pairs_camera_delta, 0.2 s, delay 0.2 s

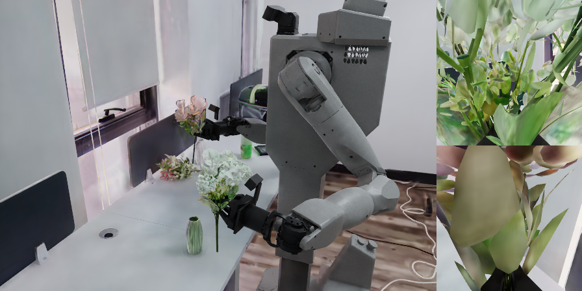R -96 -54 1527, -83 14 -54, -55 -33 77, 6. L -6 142 981, -85 -32 41, 48 -21 85, 12. Camera 776, 0 -94 -34

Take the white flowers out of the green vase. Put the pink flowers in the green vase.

R: position x=+1 y=+21 z=-60 rotation rx=-0.1 ry=-11.3 rz=-4.4 grip=-5 | L: position x=+1 y=-1 z=-3 rotation rx=+0.1 ry=+0.0 rz=+0.0 grip=-5
